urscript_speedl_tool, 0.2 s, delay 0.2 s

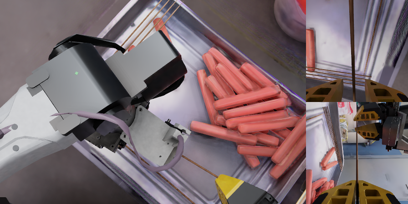R 105 620 40, -69 0 72, 0 -100 1, 1. L -48 617 138, 5 99 11, -52 12 -85, 23. Camera 1001, 0 97 26, 100 0 0

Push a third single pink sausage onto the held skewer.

speedl(in_tool([0.000, 0.000, 0.000, 0.00, 0.00, 0.00]), a=5) # right
rq_move(255) # right
speedl(in_tool([0.000, -0.026, -0.049, -0.01, 0.19, 0.03]), a=5) # left
rq_move(190) # left
